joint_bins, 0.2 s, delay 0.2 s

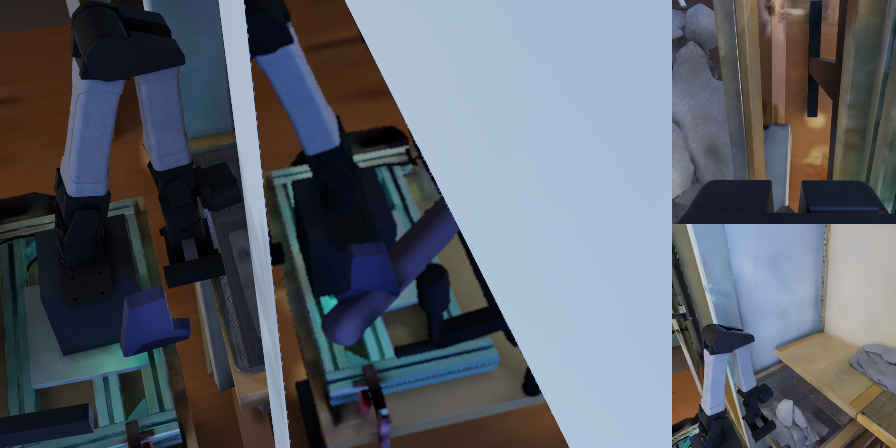R joints 7 108 16 4 1 99, 166 63 -130, 5 -1 -100, -100 3 -5, 0. Camera 116 -946 1004, 20 65 -73, 96 -29 0

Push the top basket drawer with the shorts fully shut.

129 133 130 129 129 128 0
